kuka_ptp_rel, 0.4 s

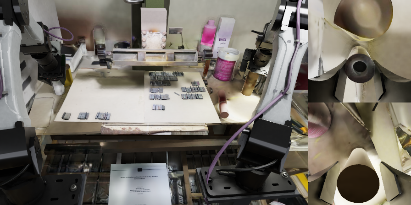R joints -28 135 92 -7 0 0, 491 -494 85, 57 -30 -77, -47 -88 0, 76. L joints 10 135 85 -2 5 6, 524 317 52, 62 2 -79, 4 -100 1, 45. Camera -252 25 544, 78 -11 -61, -10 -99 5

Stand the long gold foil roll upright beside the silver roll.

R: PTP_REL {A1 -0.07, A2 -0.09, A3 -0.05, A4 0.23, A5 0.06, A6 -0.13}
R: GRIP(0.0)
L: PTP_REL {A1 0.10, A2 0.02, A3 0.10, A4 -0.16, A5 0.17, A6 0.21}
L: GRIP(78.1)
